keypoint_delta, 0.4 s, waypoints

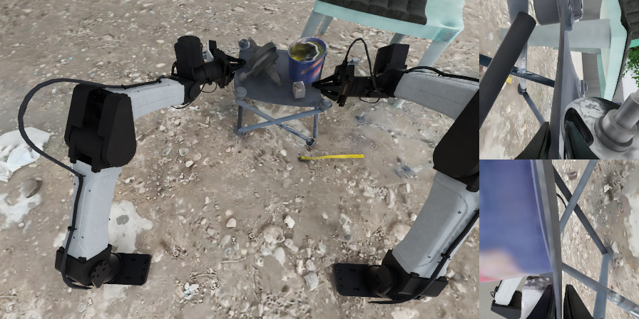R 238 405 455, -94 21 27, 19 98 -9, 9. L 4 403 556, 84 15 53, 20 -98 -4, 12. Camera 573, 0 90 45, 100 0 0

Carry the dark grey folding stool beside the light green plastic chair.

R500506498499491505503514499 L499507501503489498496516499
